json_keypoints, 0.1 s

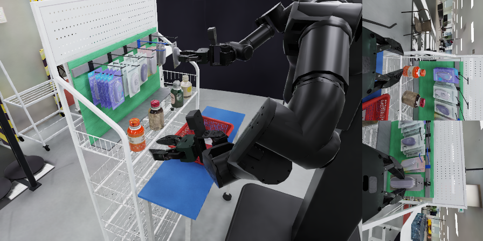R 568 -196 241, 99 10 -10, 11 -99 0, 37. L 415 314 87, 96 0 -30, 0 -100 0, 50. Camera 50 872 618, 36 -76 -54, -91 -42 0
{"right": {"points": [448.8, -208.3, 253.4, 564.5, -167.4, 240.8, 570.5, -224.1, 240.8]}, "left": {"points": [300.5, 314.8, 122.8, 415.0, 279.1, 87.4, 415.2, 349.5, 87.2]}}

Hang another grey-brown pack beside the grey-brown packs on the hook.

{"right": {"points": [453.4, -207.7, 252.2, 569.9, -173.8, 239.9, 574.4, -216.6, 239.9]}, "left": {"points": [300.5, 314.8, 122.7, 415.1, 278.7, 87.3, 415.3, 350.1, 87.1]}}
